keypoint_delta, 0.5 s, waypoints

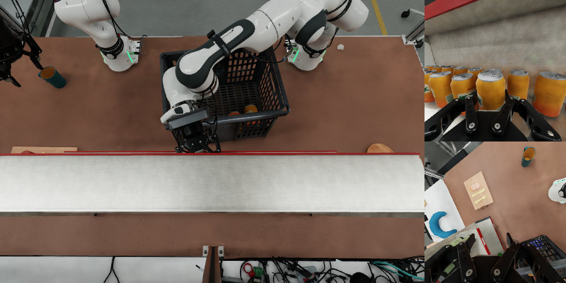R -556 535 391, -6 97 -24, 38 24 89, 81. L -28 656 130, 33 12 -94, -95 3 -32, 66. Camera 1019, -1 95 32, 100 1 0

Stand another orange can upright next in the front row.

R500500500502501504499499496 L503508499533513515457516488
